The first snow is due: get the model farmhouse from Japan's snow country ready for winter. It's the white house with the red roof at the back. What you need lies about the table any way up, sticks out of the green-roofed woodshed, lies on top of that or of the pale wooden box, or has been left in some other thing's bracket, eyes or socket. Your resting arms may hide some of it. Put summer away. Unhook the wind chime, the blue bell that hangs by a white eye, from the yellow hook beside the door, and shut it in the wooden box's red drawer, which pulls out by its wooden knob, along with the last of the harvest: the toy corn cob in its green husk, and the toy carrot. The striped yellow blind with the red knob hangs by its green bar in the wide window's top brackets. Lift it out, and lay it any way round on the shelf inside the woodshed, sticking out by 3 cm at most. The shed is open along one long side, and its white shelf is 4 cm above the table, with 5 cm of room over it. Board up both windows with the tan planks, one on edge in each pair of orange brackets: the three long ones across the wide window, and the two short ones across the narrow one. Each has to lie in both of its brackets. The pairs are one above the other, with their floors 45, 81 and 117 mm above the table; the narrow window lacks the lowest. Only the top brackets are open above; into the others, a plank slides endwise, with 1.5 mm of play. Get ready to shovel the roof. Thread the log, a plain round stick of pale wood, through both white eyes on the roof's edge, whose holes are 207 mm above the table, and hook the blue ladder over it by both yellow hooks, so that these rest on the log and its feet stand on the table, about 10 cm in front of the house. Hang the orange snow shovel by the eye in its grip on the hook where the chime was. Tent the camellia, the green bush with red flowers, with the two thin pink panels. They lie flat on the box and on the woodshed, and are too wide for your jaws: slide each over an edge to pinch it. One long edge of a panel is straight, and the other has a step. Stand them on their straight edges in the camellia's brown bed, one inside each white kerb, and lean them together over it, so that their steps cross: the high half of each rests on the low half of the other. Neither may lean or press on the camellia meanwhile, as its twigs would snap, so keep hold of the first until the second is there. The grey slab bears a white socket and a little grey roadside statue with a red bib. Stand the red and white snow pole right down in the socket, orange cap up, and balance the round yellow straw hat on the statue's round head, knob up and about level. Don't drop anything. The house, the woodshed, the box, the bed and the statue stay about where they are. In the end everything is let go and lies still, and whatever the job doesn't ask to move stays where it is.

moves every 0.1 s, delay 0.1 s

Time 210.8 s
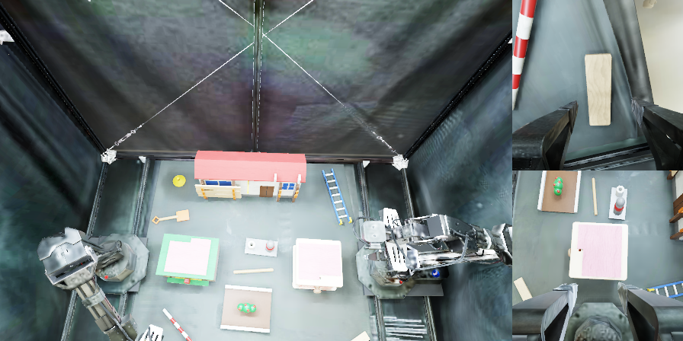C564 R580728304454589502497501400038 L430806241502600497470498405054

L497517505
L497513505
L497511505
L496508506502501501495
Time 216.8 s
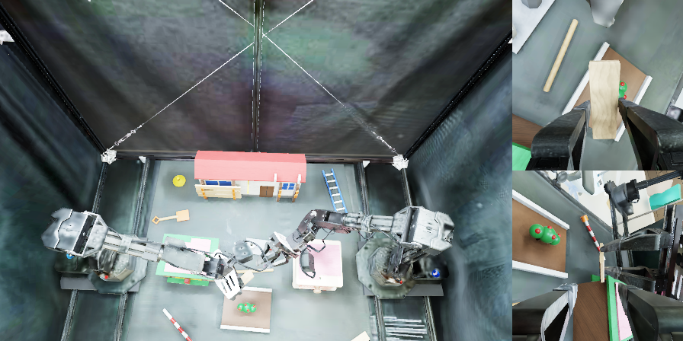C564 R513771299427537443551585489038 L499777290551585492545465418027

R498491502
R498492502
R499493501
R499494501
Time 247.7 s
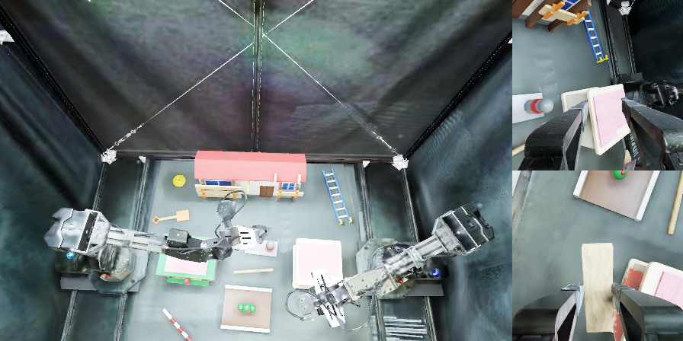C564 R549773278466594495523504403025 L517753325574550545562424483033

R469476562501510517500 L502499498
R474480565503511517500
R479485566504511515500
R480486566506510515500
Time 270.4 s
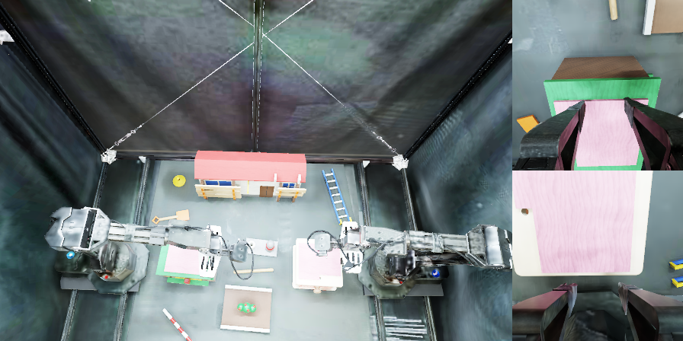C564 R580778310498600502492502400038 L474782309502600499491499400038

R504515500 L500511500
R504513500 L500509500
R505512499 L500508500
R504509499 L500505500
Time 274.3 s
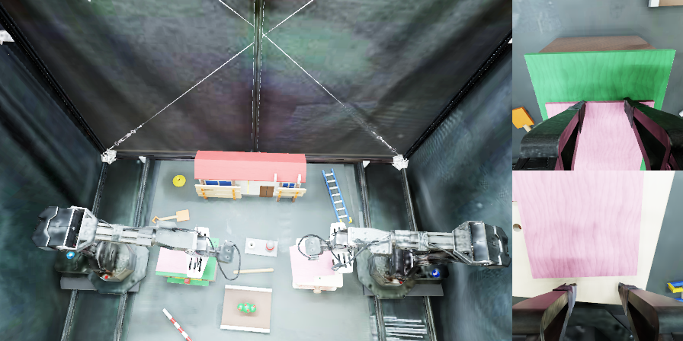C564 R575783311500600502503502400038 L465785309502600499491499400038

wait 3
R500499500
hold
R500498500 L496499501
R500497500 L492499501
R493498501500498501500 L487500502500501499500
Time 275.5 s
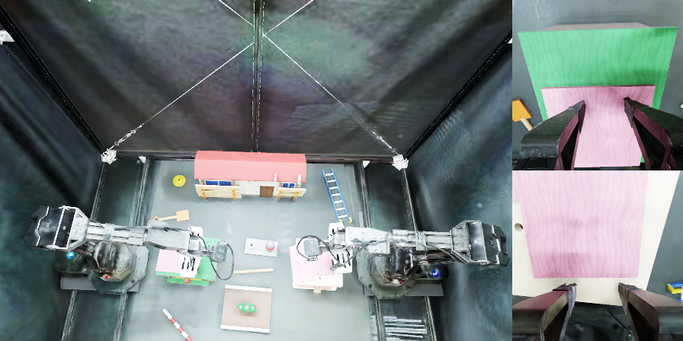C564 R573783311501600501507501400038 L459785309503600499490499400038

R481498502500495503500 L491502502
R485498501500497502500 L494502502
R489498501 L496502502
R491498500 L498502502
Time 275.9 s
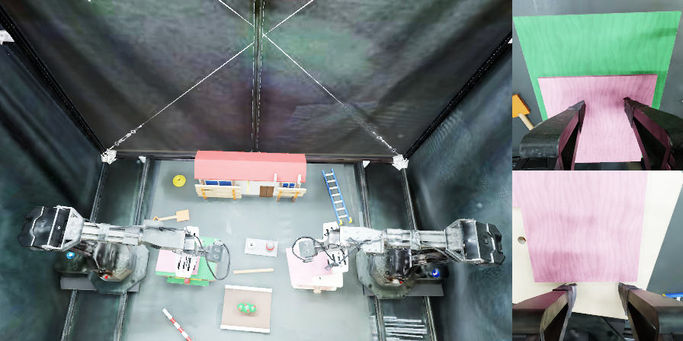C564 R570783311501600501510501401038 L457785310503600499491499400038

R492498500 L499502502
R492498500 L499502502
R492498500 L499502501
R492498500 L499502501
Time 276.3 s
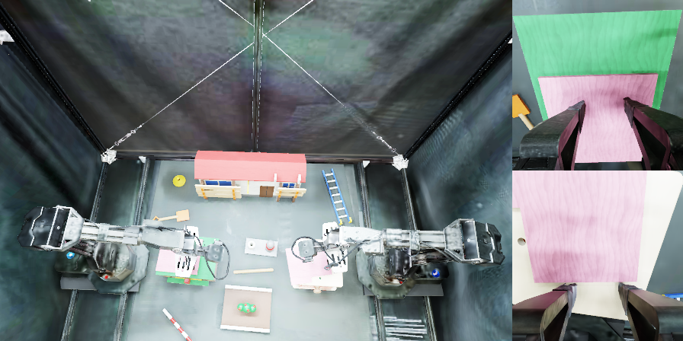C564 R570783311501600501510501401038 L457785310503600499490499400038

R492498500
R492498500 L499502501
R492498500
R492498500
R492498500
R492498500
R497495500 L500496501
R502492500 L500491501
R504490500 L504490500
R505489500 L510490499
R503485501 L521491497
R500480501 L528493497
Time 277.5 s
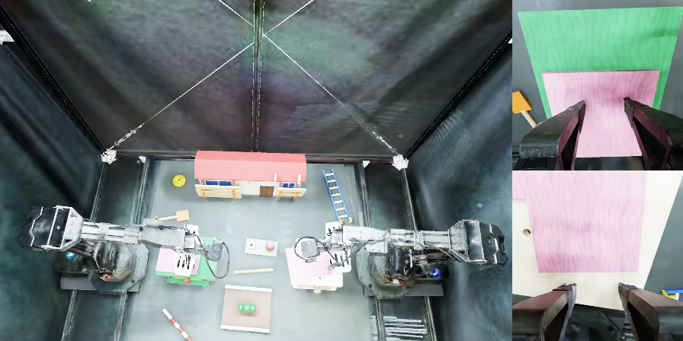C564 R573780311502600501511501401038 L458783310501600499491499400038

R497477502 L528495496
R493475502501500503500 L525495496
R493481502501500503500 L519498496
R493487502501500504500 L514500496
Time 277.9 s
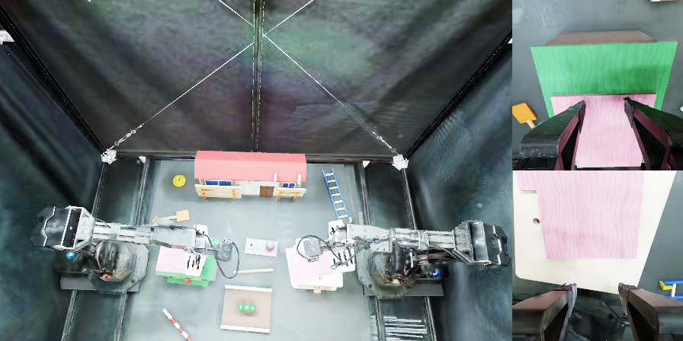C564 R574775311503600501511500401038 L465784310501600499491499400038

R493491502501500504500 L510502496
R493492502501500504500 L508503496
R493493502501500503500 L506504496
R493493502500500503500 L504505496
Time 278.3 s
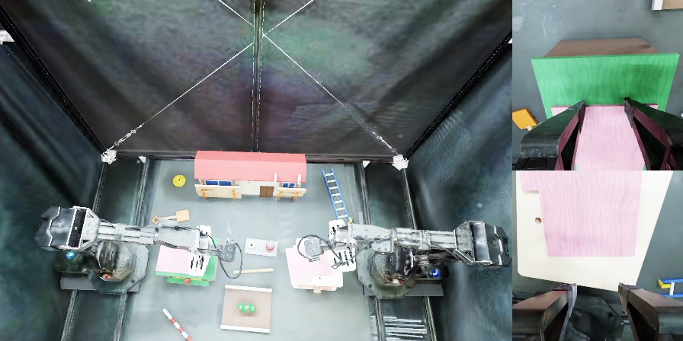C564 R574774311502600501511501401038 L467785310502600499491499400038

R494494502 L502503496
R496497501 L502502496
R498498501 L502501496
L502502496
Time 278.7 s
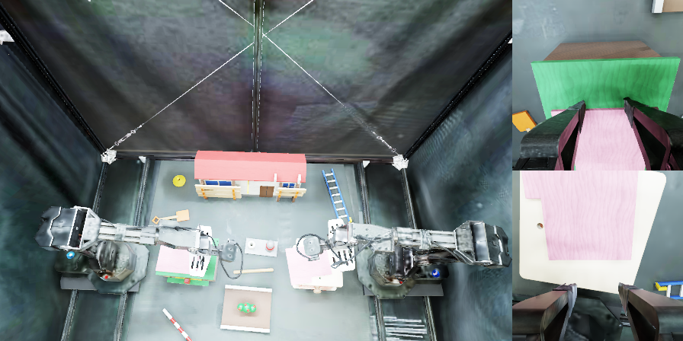C564 R572773311500600501511501401038 L467786310502600499491499400038

L502502496
L502502496
L502502496
L502502496
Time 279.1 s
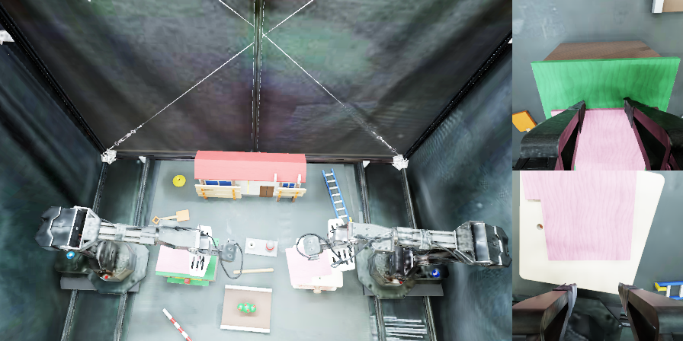C564 R572773311499600501511501401038 L467786310502600499491499400038

L502502496
L502502496
L502502496
L502502496
L502502496
L501500496
L501498496
L499498497
L497498497
L491498497
L485498498
L481498498
L480499499
L482499499
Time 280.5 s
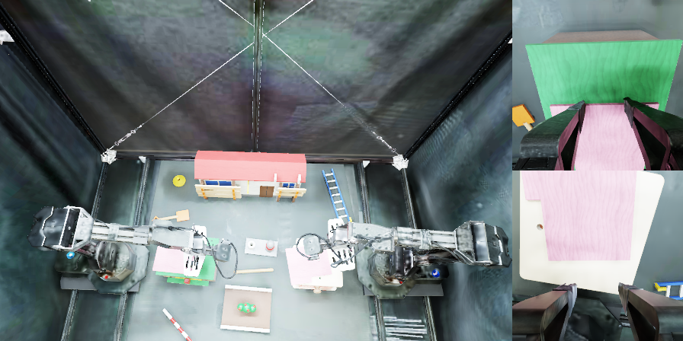C564 R572773311499600501511501401038 L461785310503600499491499400038

L485500499
L491500499
L495500498
L497501498
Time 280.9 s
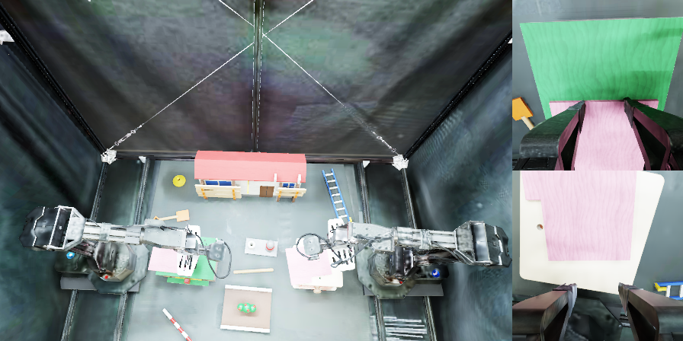C564 R572773311499600501511501401038 L458785311504600499490499400038

L498500499
L498500498
L498500498
L498500499
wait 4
L503495499
L505491500
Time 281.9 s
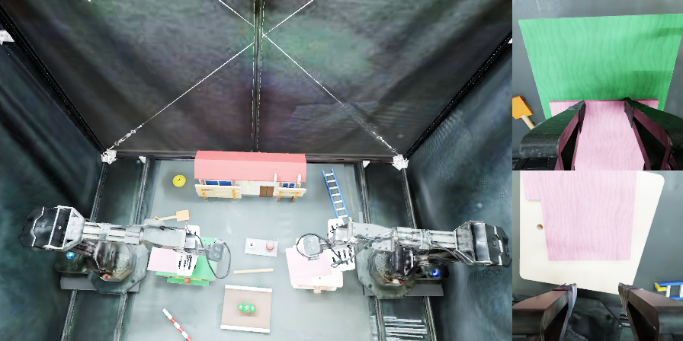C564 R572773311499600501511501401038 L457785311502600499490499400038

L506482500
L508473500
L501471503494497497500
L494473506488495495500
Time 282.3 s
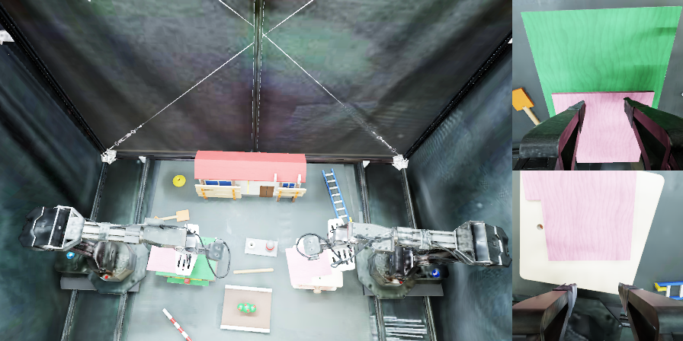C564 R572773311499600501511501401038 L456780310499600497490497401038

L487478512480490493500
L482484516474487493500
L479492518470485496500
L480496519468485498500
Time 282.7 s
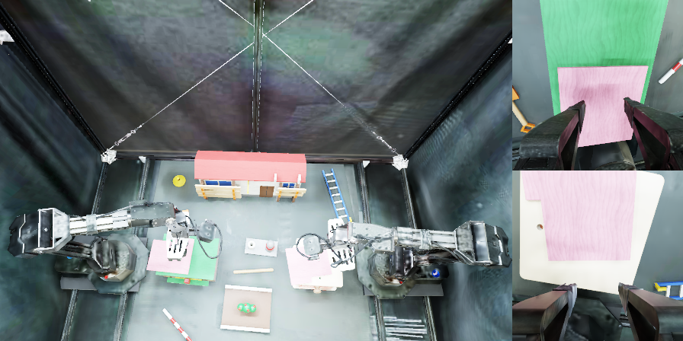C564 R572773311499600501511501401038 L449775316506595470502470405038

L478498520468484498500
L475499521469484498500
L472497518471482493500
L471495514473480488500
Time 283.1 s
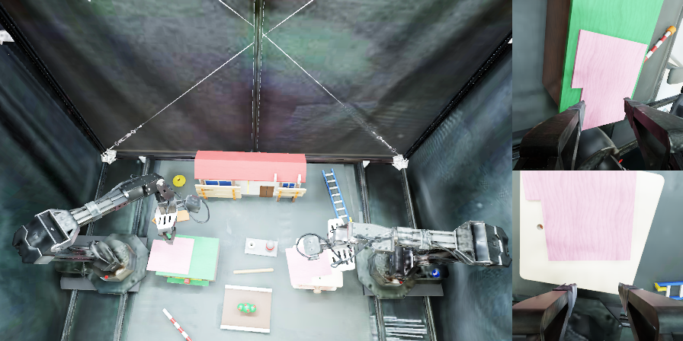C564 R572773311499600501511501401038 L439775324516578439518437424038

L474498511474480486500
L478502509473482485500
L484509507471484485500
L486513507470486485500
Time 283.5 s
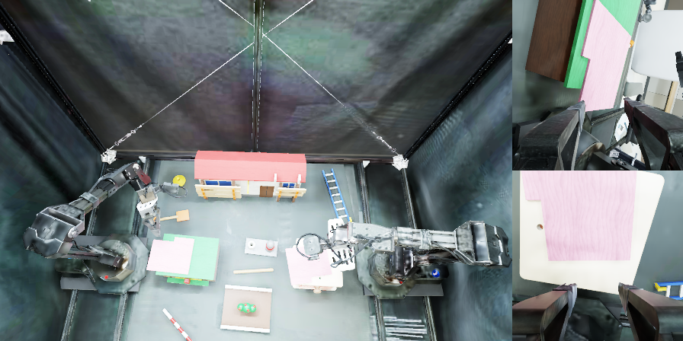C564 R572773311499600501511501401038 L430777327542551425520414453038

L487517504471486485500
L487518501472485484500
L489516497477485485500
L490513495481486487500
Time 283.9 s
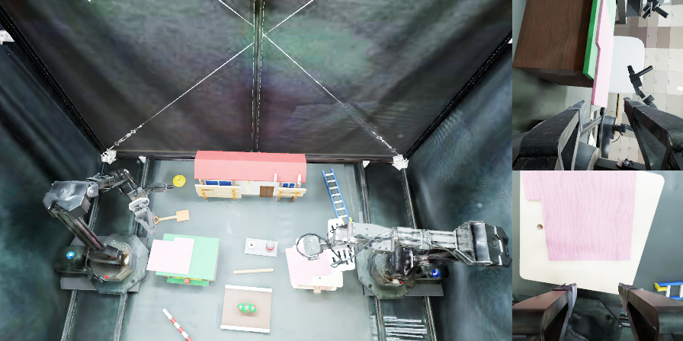C564 R572773311499600501511501401038 L424783328561516422509401487038

L494508494487489490493
L496505494491492493493
L498502495495496496500
L499501497498498498500
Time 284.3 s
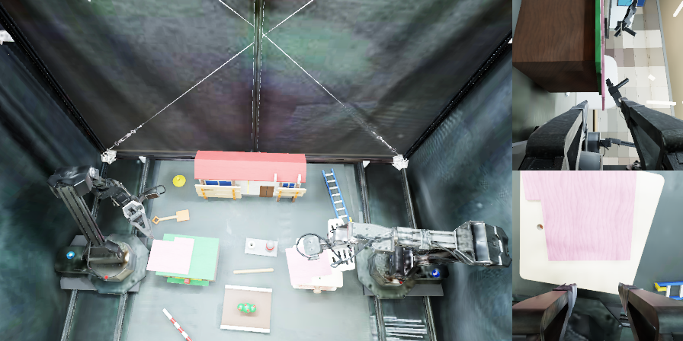C564 R572773311499600501511501401038 L422786327570501428501400500032

hold
hold
hold
L505499492
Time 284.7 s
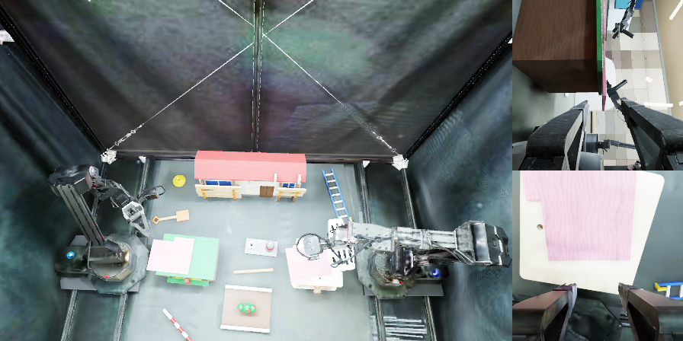C564 R572773311499600501511501401038 L422786326570500429501400500032

L511498485500500498500
L514498483
L514498483
L511499488
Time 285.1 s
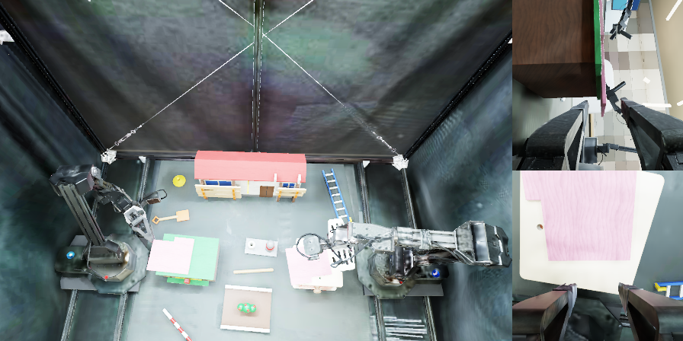C564 R572773311499600501511501401038 L426786321571499429499400501032

L509499490
L505499495
L503499497
L501499499501500499468
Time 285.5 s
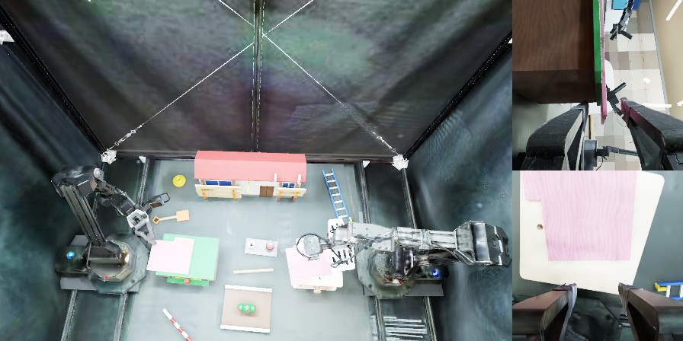C564 R572773311499600501511501401038 L428786319571499429499400501032

L501499498501500499468
L501499498501500500482
hold
hold
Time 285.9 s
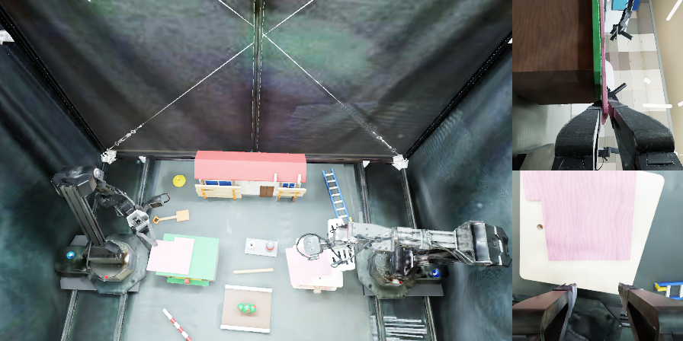C564 R572773311499600501511501401038 L428786319571499430499400501003

hold
hold
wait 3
R491498496503504504500 L500494501
R481494492506507507500 L500487500
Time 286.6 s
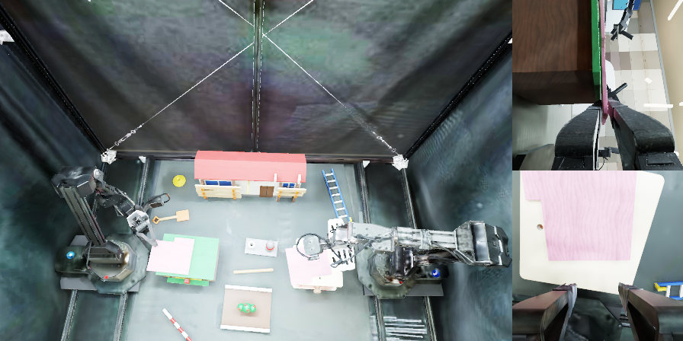C564 R572773311499600502509502400038 L428785319571500429499400500003

R465489484509512514500 L500477500
R453484479510515520500 L500469499500501500497
R445481476508515525496 L506468498505506504497
R443480475505514528500 L513469496509510508497
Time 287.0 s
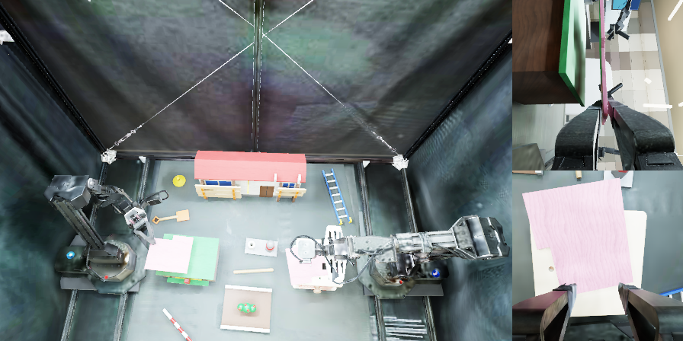C564 R558768305480597514488512401037 L429776318570502428502400500003

R441480475501513529495 L522471495517514511497
R441479475497511530500 L527471496523516513497
R449481478494507527500 L533468497528516511497
R456483481493505523500 L537466497531515509497
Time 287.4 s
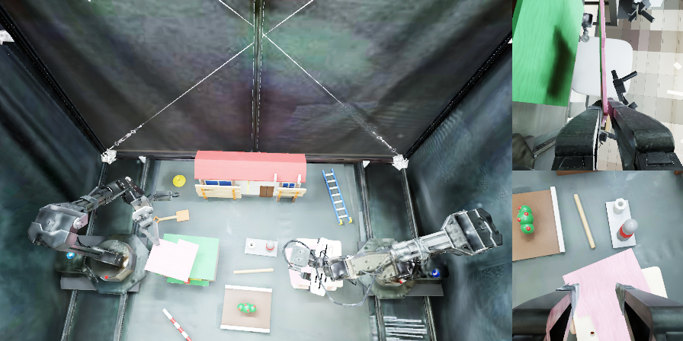C564 R539762297451585518470502405033 L436766315551530420518405476003

R467488487494503517500 L542461497533512504497
R476490490495501512500 L545458498534511500497
R486494494497500507500 L550458497533508490497
R493496496499500504500 L555458496531507483497
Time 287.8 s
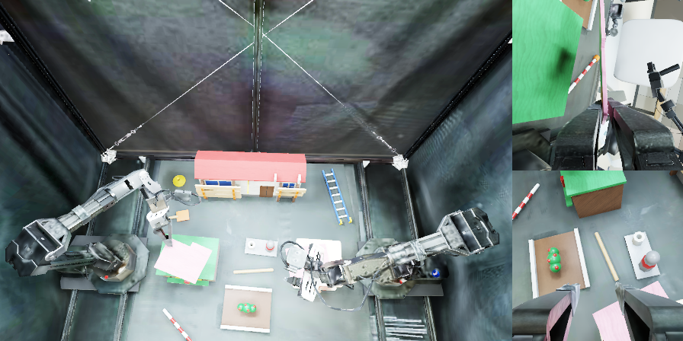C564 R531759293439578514467491406033 L450754312538561430515422440003

R496497499 L558469495527505476497
R497498498 L561478495524505472497
R498498498 L563492495522504469497
R498498498 L564501494521504468497
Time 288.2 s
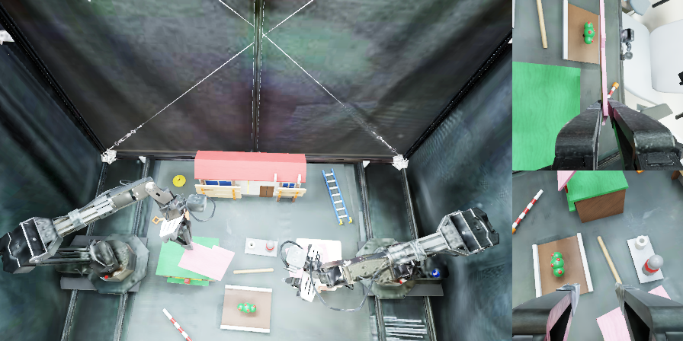C564 R530759293438577514467491406033 L469748308552566446488443419003

L564510493521502470497
L564517491521501473497
L557517493520499478497
L550515494518498482497
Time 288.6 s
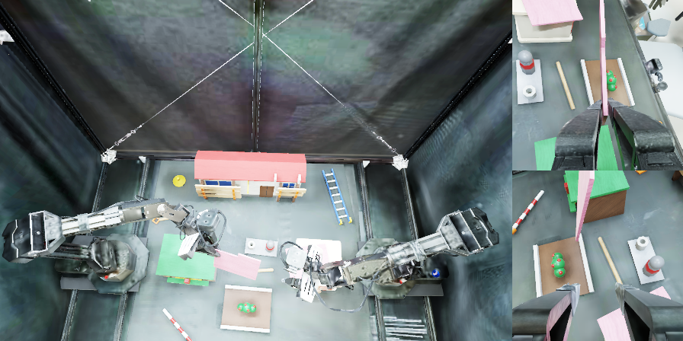C564 R530759293437577514467491406033 L488754304570559460469474409003

L538509498513497488497
L529506500510498491497
L518501502506498495497
L511499503502498497497
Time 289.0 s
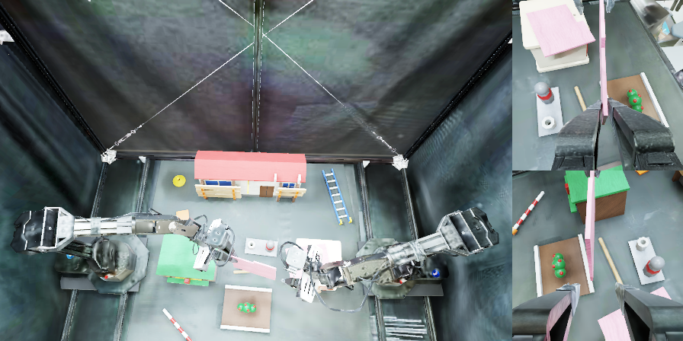C564 R530759293437577514467490406033 L497757302577556468468490406003

L508496503
L507496504
L506497504
L506496504
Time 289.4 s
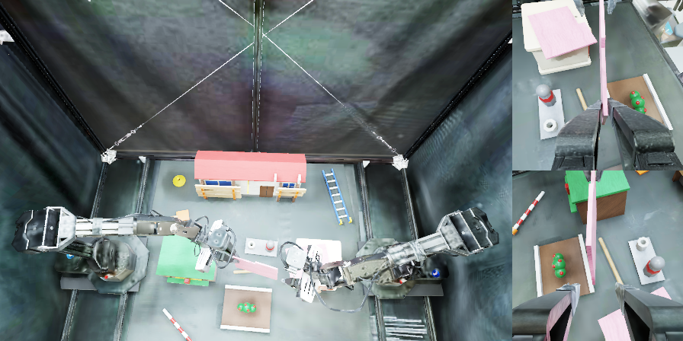C564 R530759293437577514467490406033 L497758302577555468468490406003

L506495503
L505494502
L504494501
L502497501
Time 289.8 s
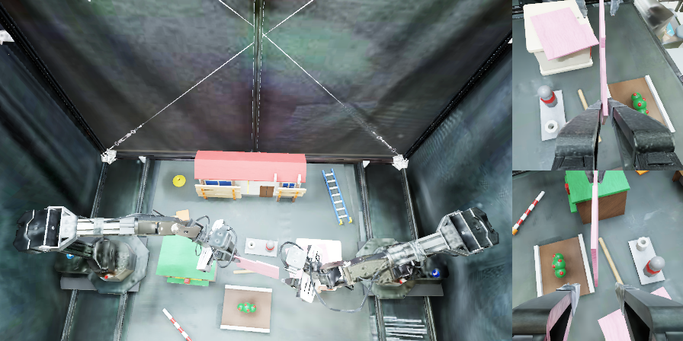C564 R530759293437577514467490406033 L498757303578555469469491405003

L501498501
hold
hold
hold
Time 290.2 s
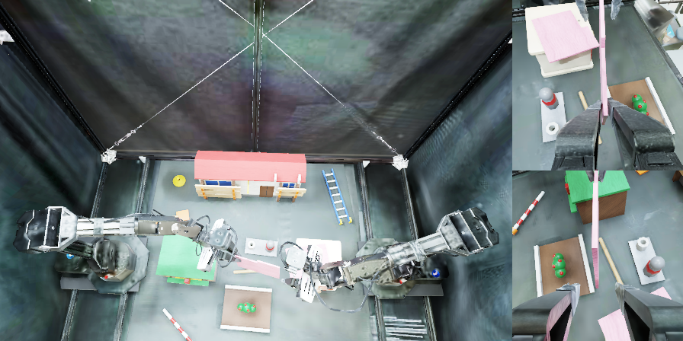C564 R530759293437577514467490406033 L499757303578554469469491405003

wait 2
R493509501503499498500
R485516501506499497500
R483520502506499497500
R484518503505499498500
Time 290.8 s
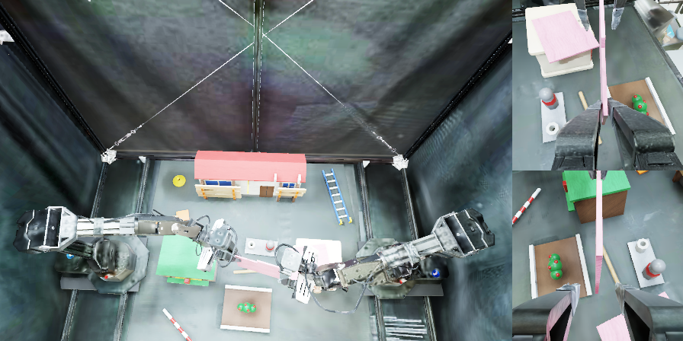C564 R526763293439578517468496405033 L499757303578554469469491405003

R488514502
R491510502
R495505503
R498502504
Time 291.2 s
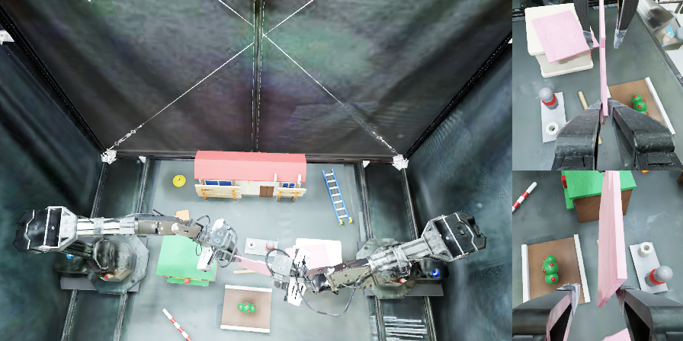C564 R523767293440578518469499405033 L499757303578554469469491406003

R499500504500501500468
R500500503500501500468
R500500503500501500482
hold
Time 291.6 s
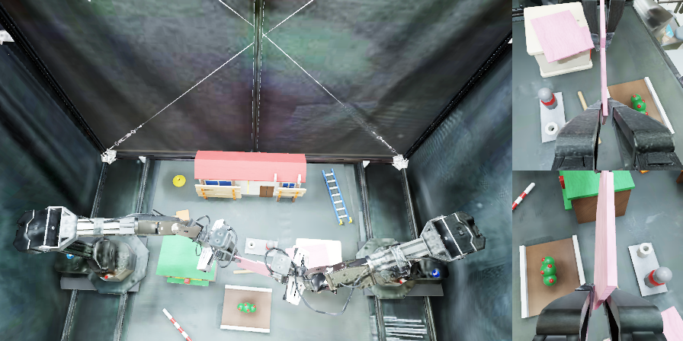C564 R522767293440578519469499405003 L499757302578555468468491406003

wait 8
L500500501500499500514
L500500501500499500514
L493495502500500500511
L485492502
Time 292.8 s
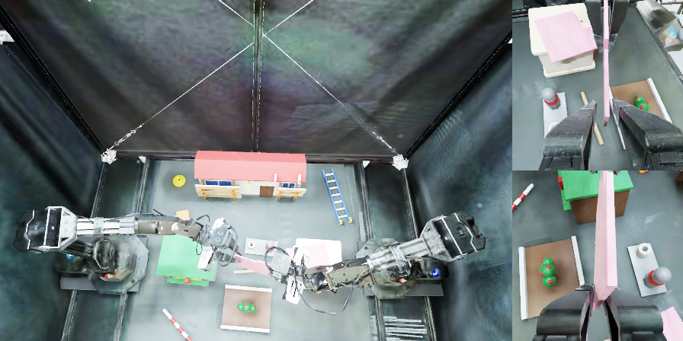C564 R522767294440578519468498405003 L499757304578554470470491405016

L479486504
L475486506
R506491492 L477490504
R512482485501499500498 L481494502
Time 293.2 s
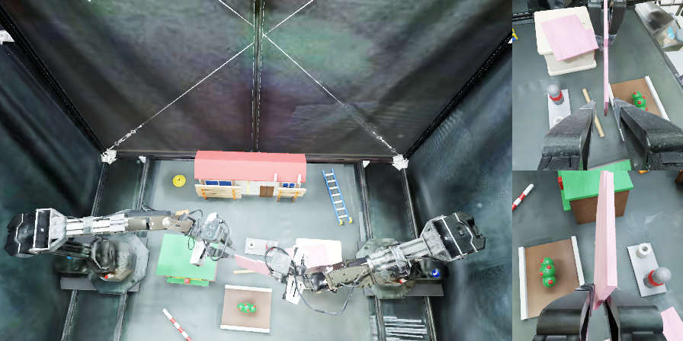C564 R523767294440578519468499405003 L493750307579553470470492405016

R521465473 L489487499501501500515
R527455464501498501498 L496480497503501499515
R531449460 L513492496512499492509
R532449460 L526509494521498485500
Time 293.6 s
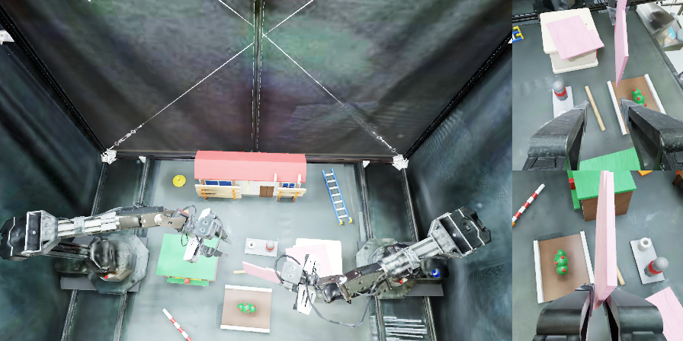C564 R531754284440578519469500405003 L492746309581552474472497404031

R529453466 L533525491527497484500
R526459470499500501498 L532535492528496487500
R519469479 L522528493520497492500
R514477485 L512519494513499496500
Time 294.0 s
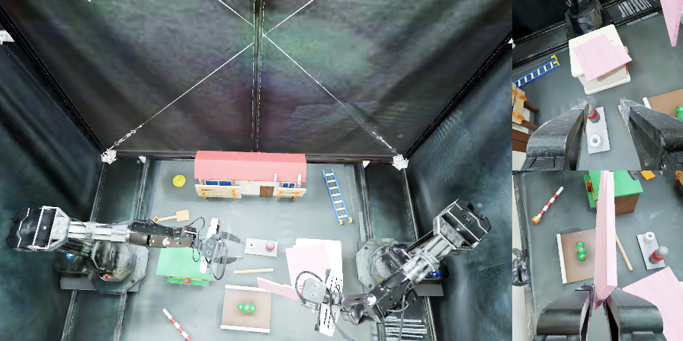C564 R540740273440578519469499405003 L503752307591541493479531407031

R507487493 L510518495513499497500
R504493496 L507517495512498499500
R501497499 L511521492514497499500
R501498499 L518528493520494498500
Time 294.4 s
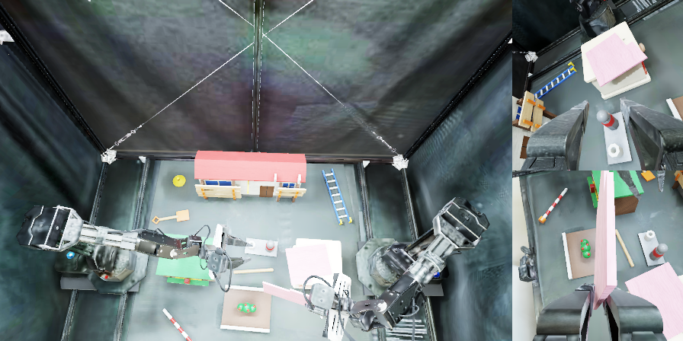C564 R542738271440578519469499405003 L507756307593537503483547413031

R501498499 L525531493527492496500
R501498499 L528530492532492496500
R501498499 L529526491533493496500
L528524492534492497500
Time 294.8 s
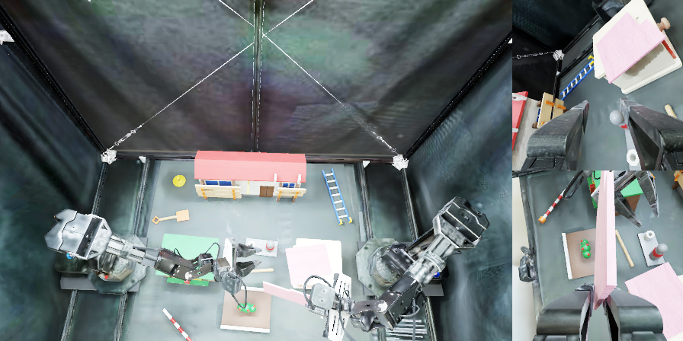C564 R542737271440577519469499405003 L517768307592529525494576435031

L527523493534492498500
L527521492533492499500
L526521491533492499500
L522517491529493499500
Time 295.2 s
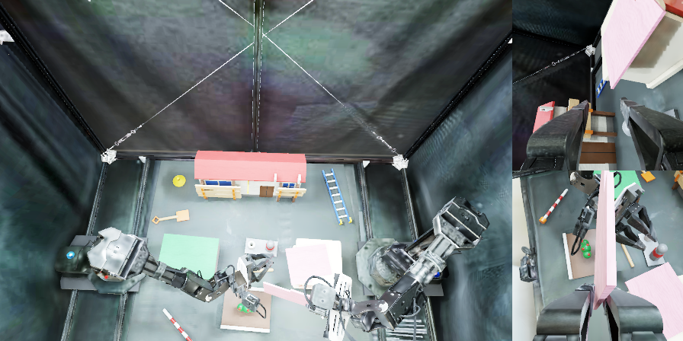C564 R542737271439577519469499405003 L526777306588514545498596473031

L518513491525495499500
L513507491517497499500
L510504491512498499500
L506499491506500498500
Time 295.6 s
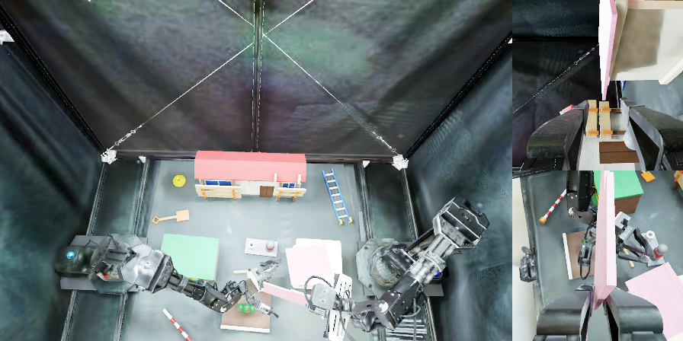C564 R542737271439577519469499405003 L532783306584502554498600498031

L502497490502502498500
L501495490
L501495490
L500495490
